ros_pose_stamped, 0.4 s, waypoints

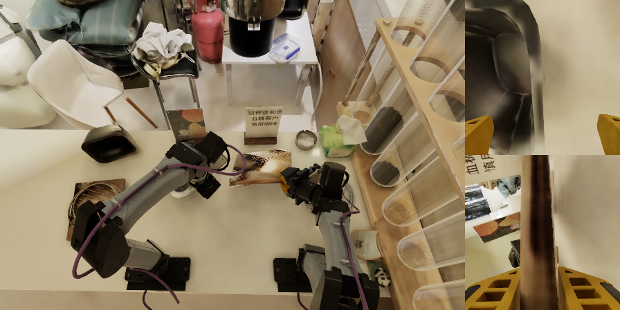R 262 -162 127, 63 61 -47, -46 -19 -87, 21. L 248 103 139, 30 10 -95, -63 -73 -27, 77. Camera -126 -25 905, 52 3 -86, 1 -100 -2
right_pose: {position: {x: 0.2617, y: -0.1616, z: 0.1273}, orientation: {x: -0.755, y: 0.406, z: -0.157, w: 0.490}}
right_gripper: {position: 0.0212}
left_pose: {position: {x: 0.2479, y: 0.1026, z: 0.1393}, orientation: {x: -0.922, y: 0.353, z: -0.126, w: 0.101}}
left_gripper: {position: 0.0768}

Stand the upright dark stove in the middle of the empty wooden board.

right_pose: {position: {x: 0.2773, y: -0.1593, z: 0.1584}, orientation: {x: -0.744, y: 0.366, z: -0.202, w: 0.521}}
right_gripper: {position: 0.0000}
left_pose: {position: {x: 0.2575, y: 0.1047, z: 0.1365}, orientation: {x: -0.922, y: 0.343, z: -0.138, w: 0.113}}
left_gripper: {position: 0.0758}
